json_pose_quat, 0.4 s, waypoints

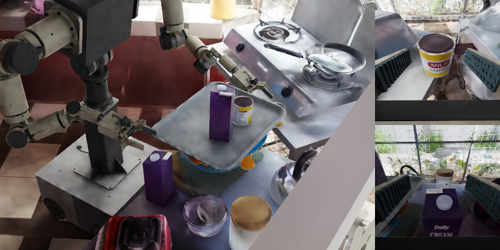R 575 -341 254, 99 8 -8, 8 -100 0, 75. L 721 286 78, 90 -12 -42, -14 -99 0, 75. Base. Camera 1342 -1304 1326, -42 65 -63, 84 54 0
{"right": {"position": [0.575, -0.341, 0.254], "rotation": [0.030, -0.734, -0.030, -0.678], "gripper": 0.075}, "left": {"position": [0.721, 0.286, 0.078], "rotation": [0.035, 0.841, -0.058, 0.536], "gripper": 0.075}, "base": [0.000, 0.000, 0.000]}

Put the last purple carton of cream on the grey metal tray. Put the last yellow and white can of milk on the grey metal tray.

{"right": {"position": [0.572, -0.347, 0.249], "rotation": [0.027, -0.733, -0.028, -0.679]}, "left": {"position": [0.723, 0.287, 0.069], "rotation": [0.032, 0.841, -0.056, 0.537], "gripper": 0.076}}
